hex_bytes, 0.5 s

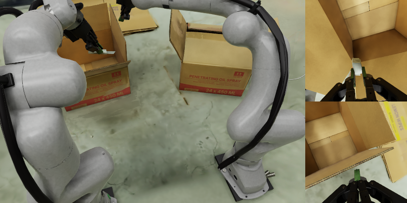R -147 772 1040, -39 91 14, -6 -18 98, 0. L -229 778 837, 41 91 7, -17 0 99, 20. Camera 1091, 0 81 58, 100 0 0

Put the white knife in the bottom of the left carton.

800800800800800800FFF8B1A638F97FA816805FF9
